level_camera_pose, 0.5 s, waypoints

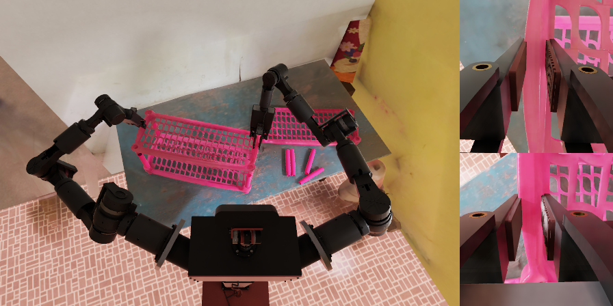R 132 1107 635, -7 96 -27, -98 -1 21, 16. L -435 1102 745, 7 94 34, 98 0 -21, 16. Camera 1408, 0 88 47, 100 0 0
R533777409493596473402499521016 L391776436507594534598500479016

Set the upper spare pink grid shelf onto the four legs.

R533781409493596472402499521000 L391779436507594534598500480000
